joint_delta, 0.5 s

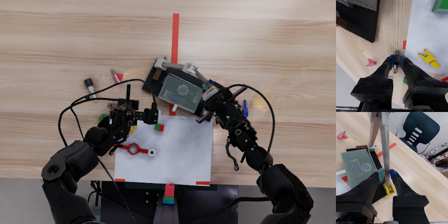R joints 27 35 -59 67 28 -1 1, 387 -88 103, 75 44 -48, 61 -74 27, 12. L joints -39 -30 75 65 -5 -33 35, 314 139 16, 26 -4 -96, -96 5 -27, 10. Camera 222 20 1209, 7 0 -100, 4 -100 0

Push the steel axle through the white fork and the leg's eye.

R500500500500500500500488 L499391491695513494497490
